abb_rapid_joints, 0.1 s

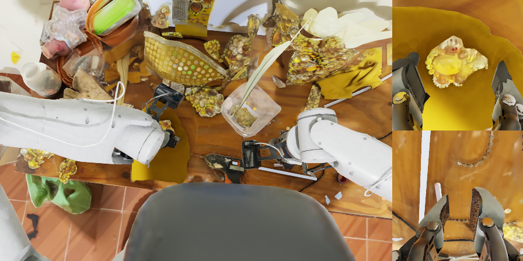R joints -10 -35 -4 -114 -27 -35 70, 327 -184 33, -2 10 -99, 99 15 0, 24. L joints -26 -60 50 -117 -44 36 -11, 352 128 31, 25 -12 -96, -40 -92 1, 76. Camera 180 23 944, 20 2 -98, 10 -100 0
T_ROB_R: MoveAbsJ [-9.8,-34.5,-3.8,-113.9,-27.4,-35.4,70.3], vmax, fine, tool0;
T_ROB_R: g_MoveTo 23.7;
T_ROB_L: MoveAbsJ [-26.0,-60.2,50.4,-117.1,-43.9,36.3,-11.1], vmax, fine, tool0;
T_ROB_L: g_MoveTo 76.3;

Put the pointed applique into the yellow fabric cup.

T_ROB_R: g_MoveTo 24.1;
T_ROB_L: MoveAbsJ [-28.6,-58.0,51.4,-119.4,-43.3,36.1,-12.3], vmax, fine, tool0;
T_ROB_L: g_MoveTo 78.4;
